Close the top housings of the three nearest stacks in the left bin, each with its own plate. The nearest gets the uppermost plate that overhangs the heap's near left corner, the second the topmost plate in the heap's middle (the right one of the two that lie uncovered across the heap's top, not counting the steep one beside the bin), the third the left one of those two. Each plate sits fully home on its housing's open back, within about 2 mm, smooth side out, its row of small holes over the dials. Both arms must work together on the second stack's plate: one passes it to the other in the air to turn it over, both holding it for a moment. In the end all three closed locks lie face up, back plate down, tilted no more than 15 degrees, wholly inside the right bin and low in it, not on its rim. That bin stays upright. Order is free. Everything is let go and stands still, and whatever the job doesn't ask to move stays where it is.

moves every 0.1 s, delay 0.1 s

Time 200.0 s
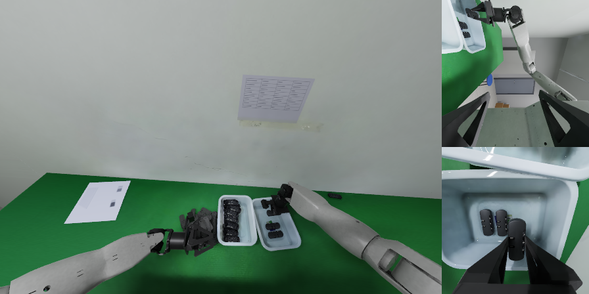C540 R581714355487599498489501599031e627625261 L497659300600500500500400501090e374605234 E500540

R500525498
R499529496
R498528495499501500500
R498522496
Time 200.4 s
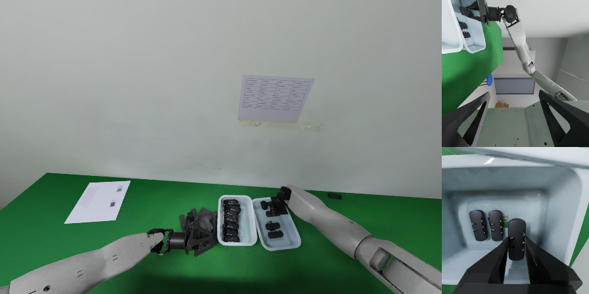C540 R582722357487599500491499600031e623627262 L496659300600500500500400501090e374605234 E500540

R498518496
R498515497
R499513497
R499511497
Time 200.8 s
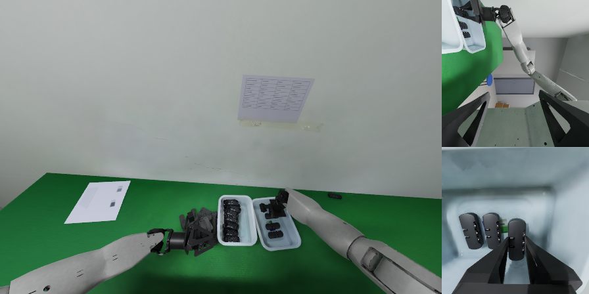C540 R582729357487599500492499600031e620629262 L497659300600500500500400501090e374605234 E500540

R499507497
R500507497
R500507498
R500509497
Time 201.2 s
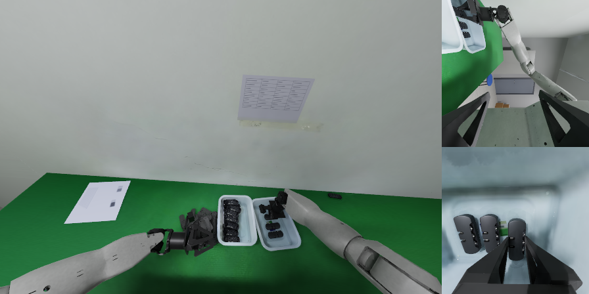C540 R582732356486599500492499600031e618630263 L497659300600500500500400501090e374605234 E500540

R499506497
R498504497
R499503498
R500503498
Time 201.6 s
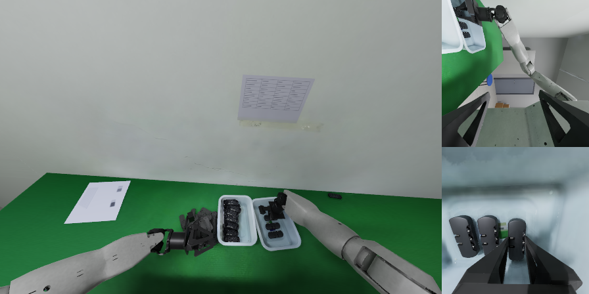C540 R582734356486599500492499600031e617631263 L497659300600500500500400501090e374605234 E500540

R500502498
R500501498
R500501497
R500501497
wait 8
R500500499499500500516
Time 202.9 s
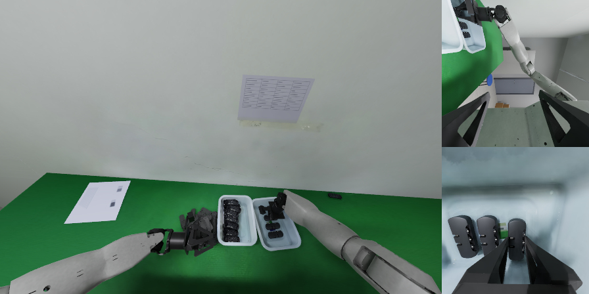C540 R582734356486599499492499600031e616631263 L496659300600500500500400501090e374605234 E500540

R500500499499500500516
R500499499500501501512
R500495503
R501496502
